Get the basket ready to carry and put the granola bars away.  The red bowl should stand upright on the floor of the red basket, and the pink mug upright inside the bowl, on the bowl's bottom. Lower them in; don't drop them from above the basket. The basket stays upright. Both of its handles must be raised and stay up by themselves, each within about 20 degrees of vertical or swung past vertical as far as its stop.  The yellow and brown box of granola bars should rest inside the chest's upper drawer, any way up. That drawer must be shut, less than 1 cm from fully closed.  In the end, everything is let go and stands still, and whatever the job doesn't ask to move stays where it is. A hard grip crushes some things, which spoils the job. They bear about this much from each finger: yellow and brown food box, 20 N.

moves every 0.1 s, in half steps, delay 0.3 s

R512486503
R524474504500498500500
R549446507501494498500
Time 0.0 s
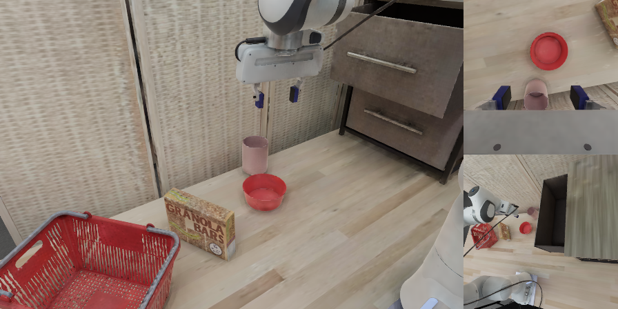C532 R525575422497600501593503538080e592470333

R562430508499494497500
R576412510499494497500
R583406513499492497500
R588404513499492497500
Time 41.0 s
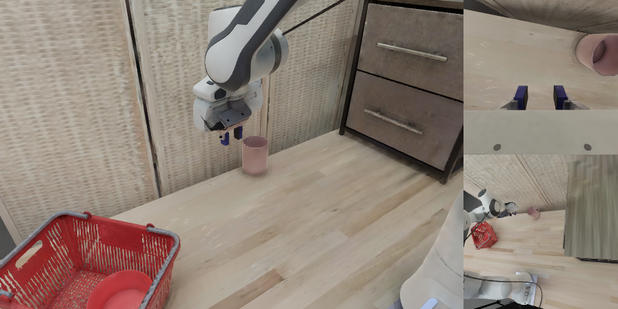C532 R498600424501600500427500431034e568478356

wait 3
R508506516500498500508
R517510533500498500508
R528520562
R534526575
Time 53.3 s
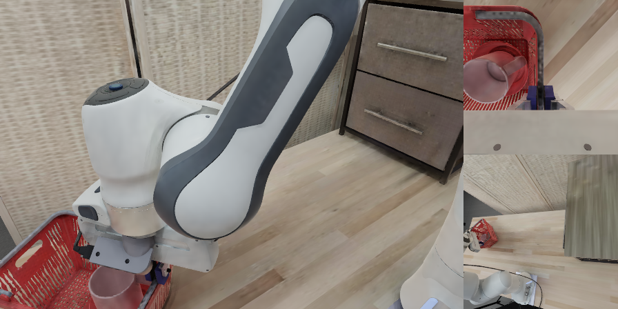C532 R469607328500600500404500528008e559478337

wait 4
R500492500496500490494
R500486500494500478494
R496476500488500460494
R487472499485500453494
R484470502483500447494
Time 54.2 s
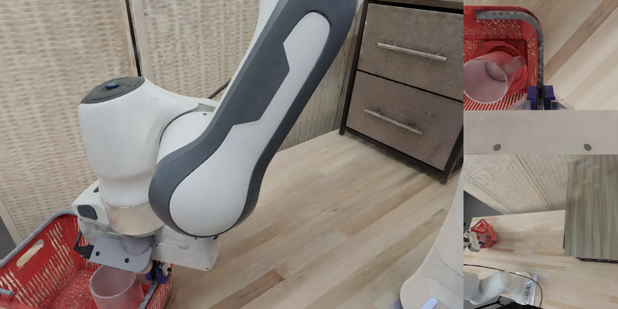C532 R469606328505600499404505528008e557479337

R481470503484500446494
R480474502484500450494
R479478504485500453494
R482486501490500468494
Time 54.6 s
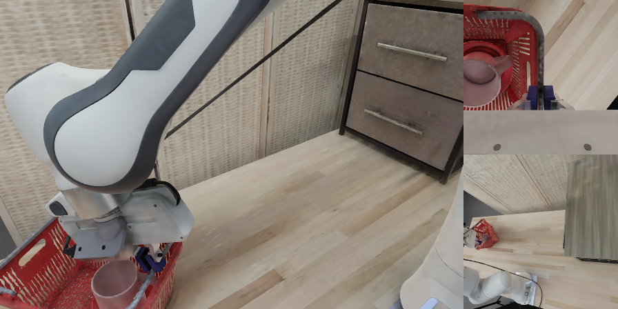C532 R468601328539592489412540526008e548485342

R485490500494500478494
R492498499498500490494
hold
hold
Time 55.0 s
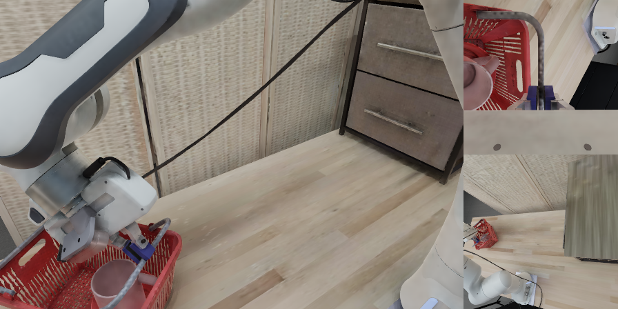C532 R465596329565574481429567520008e534497347

hold
hold
R498506499504500512517
R501508498506500522517
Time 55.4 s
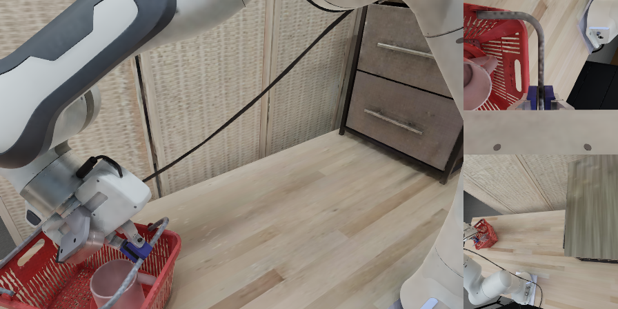C532 R465596329566573481430569520008e533499347

R509510499511500537512
R513508501514500545500
R510512502515498552500
R511516500515498552500
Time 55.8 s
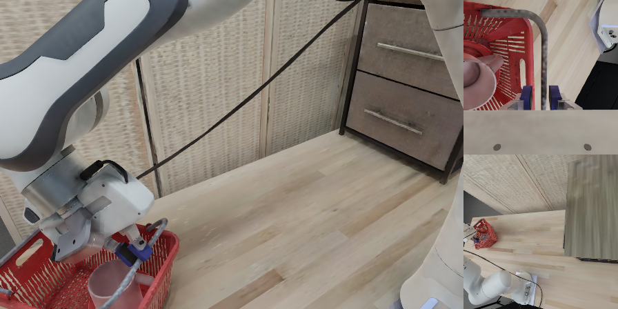C532 R464597329557580483423560522022e537495346

R504516502514500554500
R502516505515500552500
R498508504515500543500
R497504503512500533500
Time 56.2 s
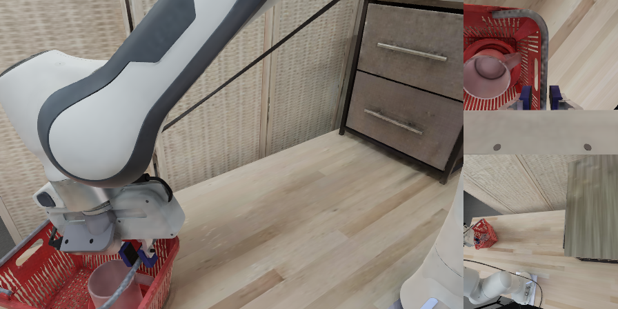C532 R464600329518598494406519527023e553481340

R487490505507500520500
R484480508504500510500
R476474510501500498500
R472472510499500493500
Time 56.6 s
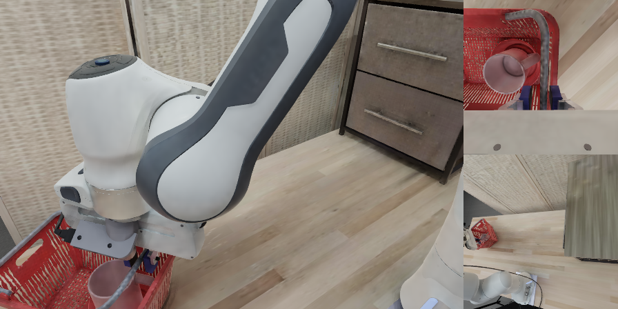C532 R462600329492600502404492527023e560477336

R465478511496500488500
R460484514496498490500
R462492512498498490500
R466494510499500493500
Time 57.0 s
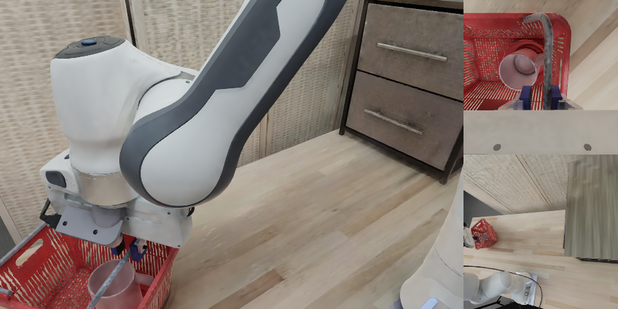C532 R457595331495600501404495528023e559478337

R482496506
R495498502
hold
hold
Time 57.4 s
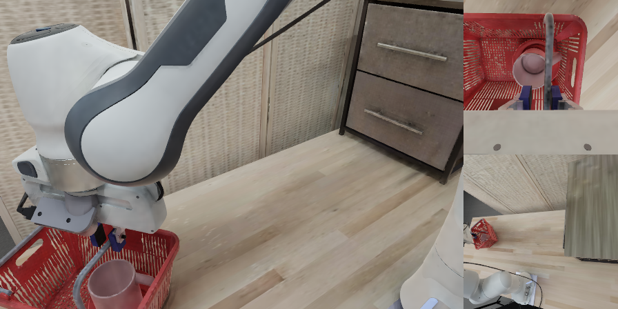C532 R450593333500600500404500528023e554480339

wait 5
R500478500500500500509
R500458500500500500509
R491442501500500500505
R481446503
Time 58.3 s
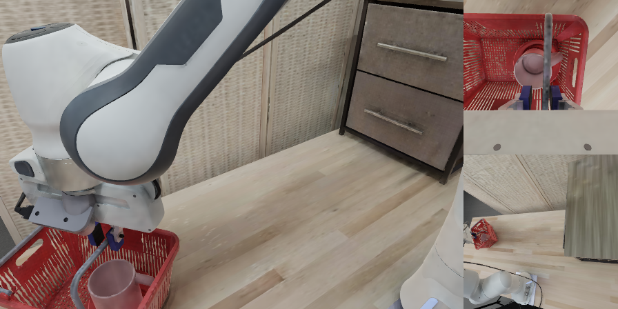C532 R450593334500600500404500528027e555480339

R449474513
R426496521
R396512531
R382510533
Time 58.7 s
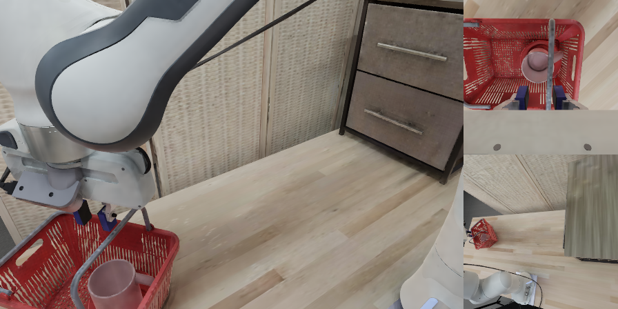C532 R446581335499600501404499528032e554481339

R377504531
R378506532
R394522530
R408536524
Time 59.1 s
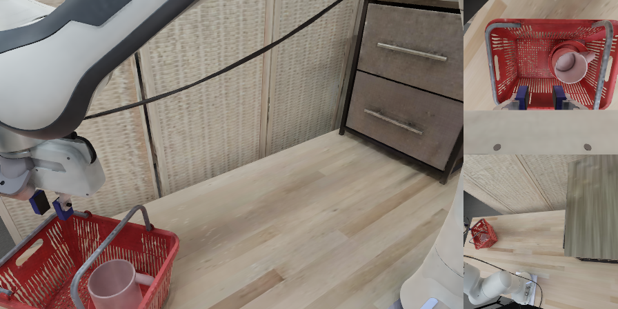C532 R426584341499600500404499528032e541491344

R445562512
R474574504
R495570502
R497560503
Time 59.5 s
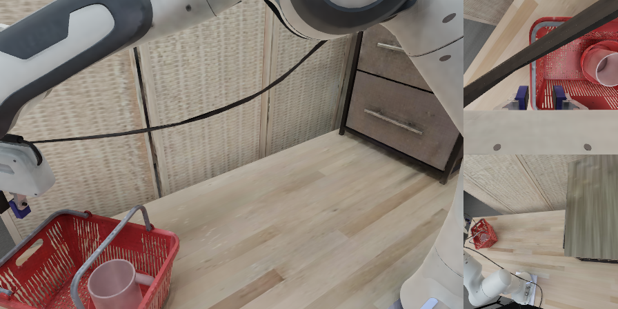C532 R405592347500600501404500528032e525510346

R498548499
R498540499
R498520499
R498506499
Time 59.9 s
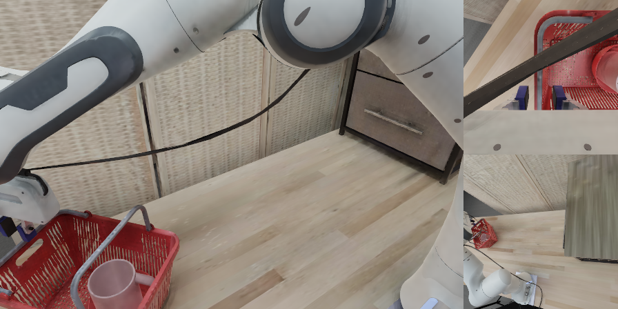C532 R405604347500600501404500528032e521516347

hold
hold
hold
hold
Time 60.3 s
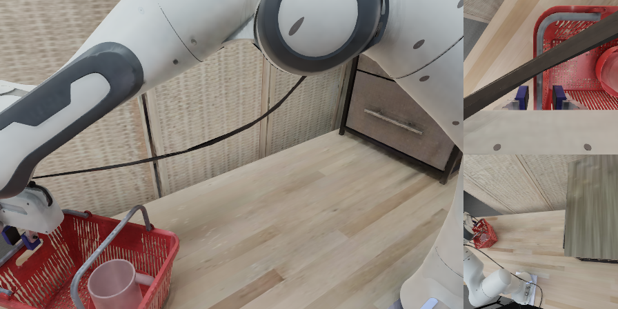C532 R405607347500600501404500528032e520518347

R499500502498500499469
R499500502498500499469
R500500500498500499483
R499502497500498500494
R499502497500498500494
R500502500500500500494
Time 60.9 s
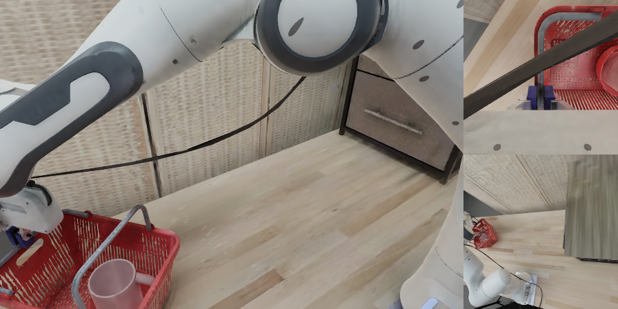C532 R405607347500600500404500528008e520518347

R500502500
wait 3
R500496500502500512494
R500488500506500522494
R506480500510500539494
R513474499513500547494
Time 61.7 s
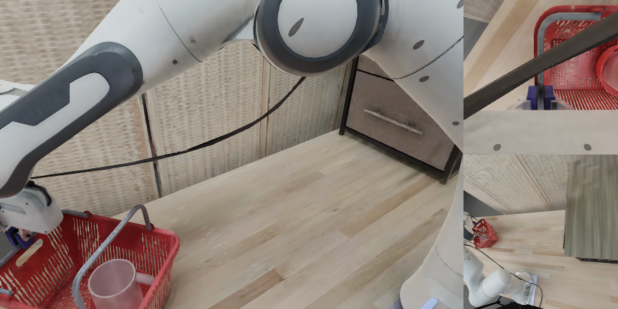C532 R404607347498600501404498528008e522515347

R518472499516500554494
R520472498517500553494
R518478494516500550494
R514482497513500542494
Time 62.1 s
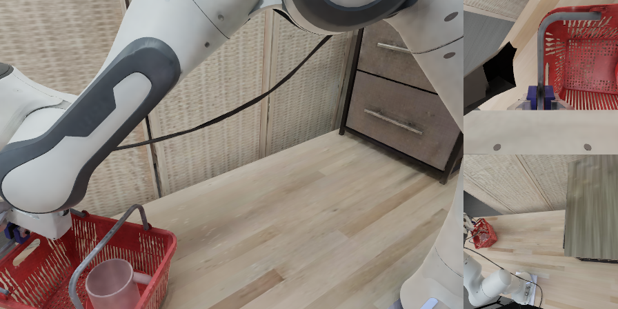C532 R404602347470595508409469526008e527505346

R510488498508500527494
R509492499506502518494
R506492500506502516494
R503494499504500510494
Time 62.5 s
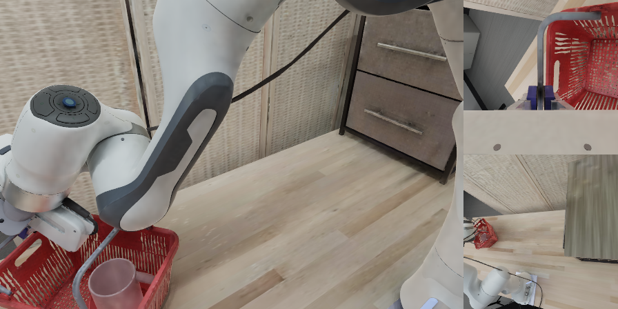C532 R407598346441579516424439521008e532498336

hold
R500498506
R500498504
hold
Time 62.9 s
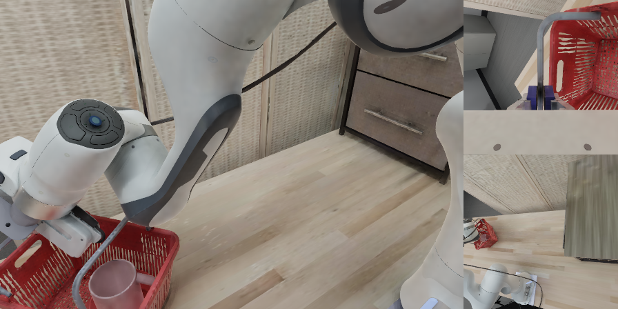C532 R408597345435573519429432520008e531499325

hold
R500500500498500490517
R498502499495500481517
R496506505493500471512
R494502504490498476500
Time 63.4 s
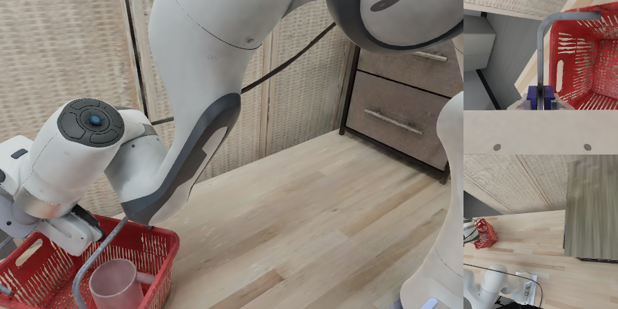C532 R408598345436575519428433520011e531498329

R496512494488498467500
R498512495486500455500
R494508498484500446500
R494508498483500447500
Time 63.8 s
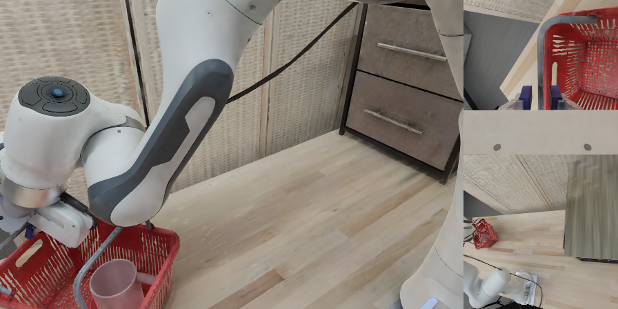C532 R408599346452587514416450523023e532498343

R500514496483500447500
R502508496485498457500
R501500498487500464500
R509490495492500477500
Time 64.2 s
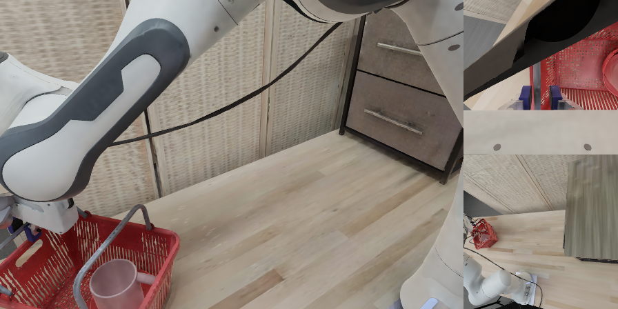C532 R409601346485599505405484527023e529504348

R515480491495500485500
R524474490498500499500
R530472491501500507500
R539480490502500512500
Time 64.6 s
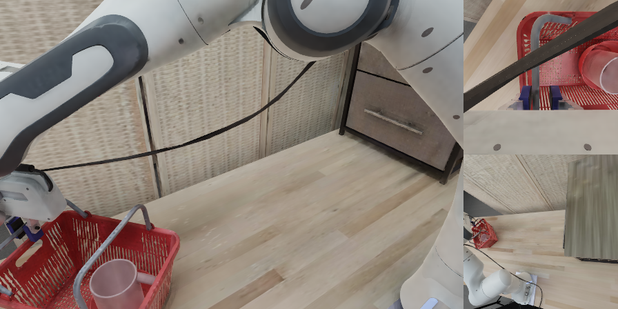C532 R411600345509600498404509527023e524512348

R544484488502500510500
R539492490501500507500
R534494490501500507500
R519498495
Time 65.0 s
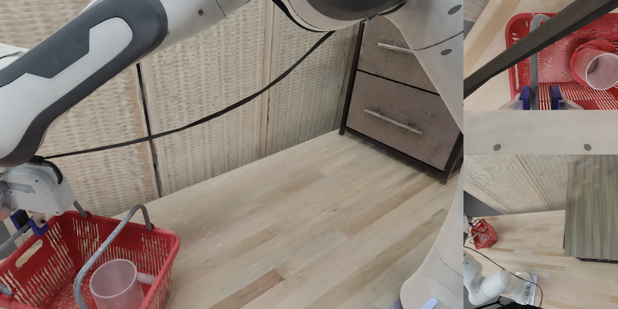C532 R418595343503600500404503527023e530503348

R510500498
hold
hold
R498478499498500499540
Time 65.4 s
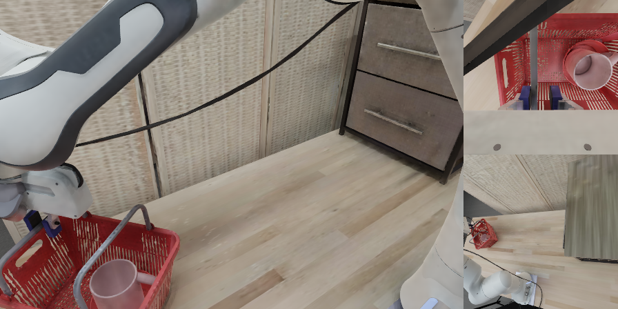C532 R422594342500600501404500527023e534497348

R498456499498500499540
R505424504498500499540
R510412506500500500523
R527430529501500498510
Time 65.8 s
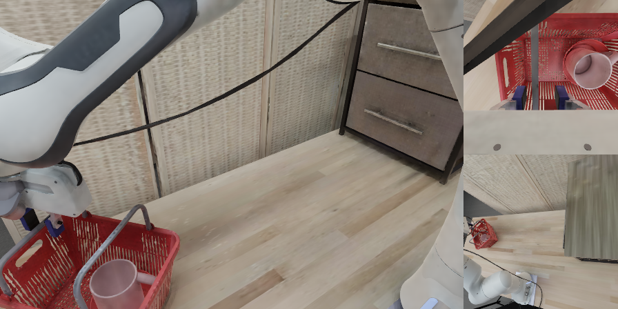C532 R421590342500600500404500527057e536496347

R544454546
R567482573
R581488586
R588492591
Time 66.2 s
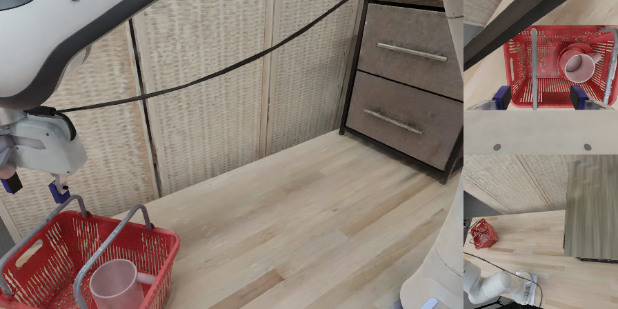C532 R426576347501600501404500527079e543489347

R584492589
R582492588
R583492591
R584492589
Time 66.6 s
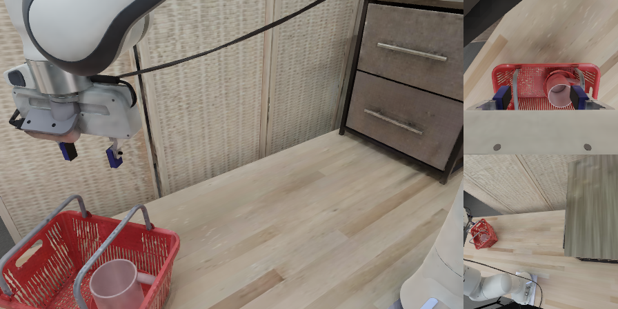C532 R443573367501600501404501527079e555481348

R584492589
R575494581
R567494573
R546496550
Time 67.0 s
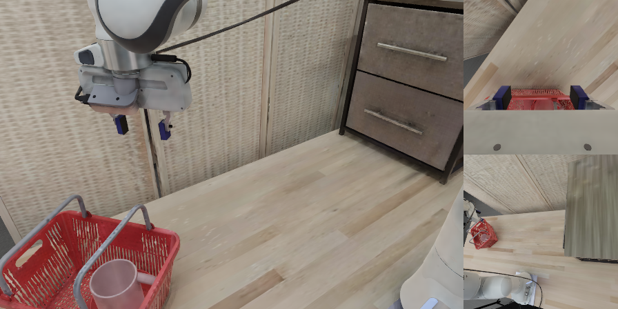C532 R459572384501600501404501527079e565477346

R536496534
R519496517
R512498512
R505498504
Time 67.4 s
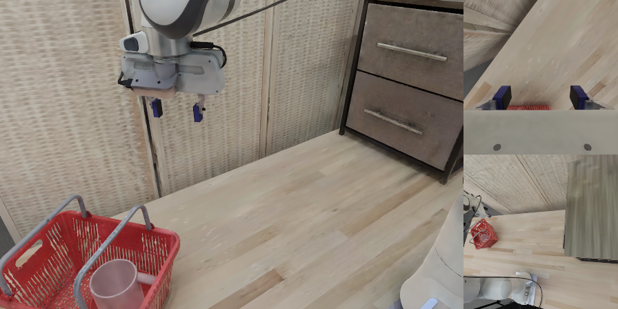C532 R471571398501600500404500527079e570475345

hold
hold
hold
hold
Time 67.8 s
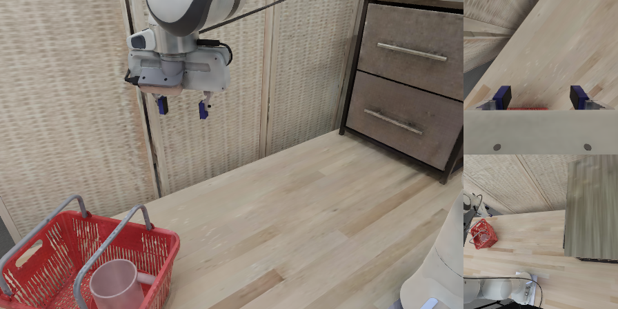C532 R473570400500600500404500527079e571474345

hold
hold
hold
hold
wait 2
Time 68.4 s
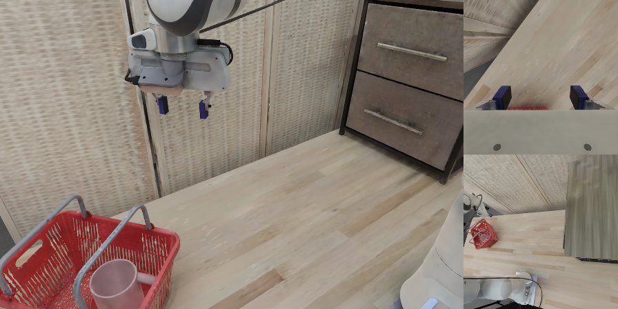C532 R473570400500600500404500527079e572474345

hold
hold
hold
hold
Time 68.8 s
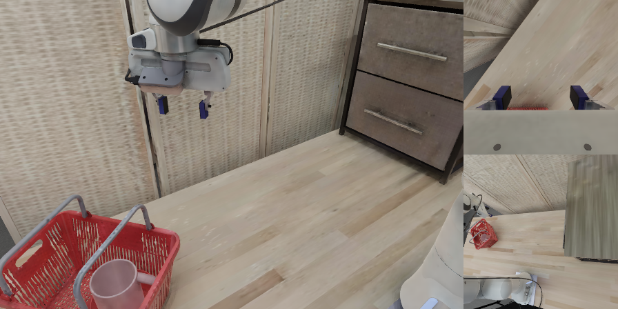C532 R473570400500600500404500527079e572474345

done
